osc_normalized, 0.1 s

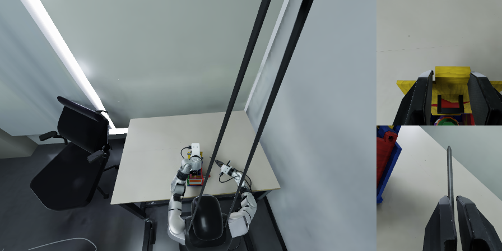R 400 -151 112, 75 66 -5, 57 -62 54, 4. L 422 2 244, 81 -6 -59, -8 -100 -1, 28. Camera -77 75 1094, 65 -4 -76, -9 -100 -2

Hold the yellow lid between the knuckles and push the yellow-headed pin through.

[-0.007, 0.043, 0.011, -0.141, 0.049, 0.099, 1.00, 0.000, 0.000, -0.003, 0.000, 0.000, 0.000, 0.50]
